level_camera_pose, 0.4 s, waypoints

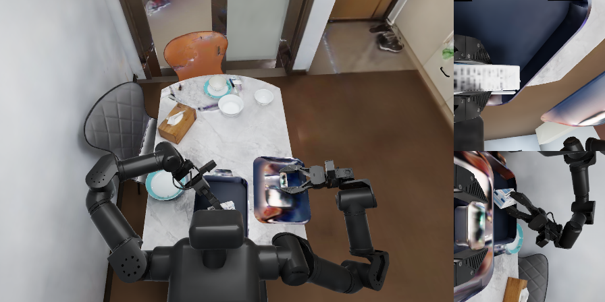R 244 994 426, -94 34 4, 4 0 100, 70. L -6 1102 333, 60 59 -54, 19 -76 -62, 39. Camera 1285, 1 87 50, 100 -2 0
R561749357406534504504500600070 L499776333560559446519424438039

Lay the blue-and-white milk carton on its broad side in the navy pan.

R561749357406534504504499600029 L499781333560559446519424438000
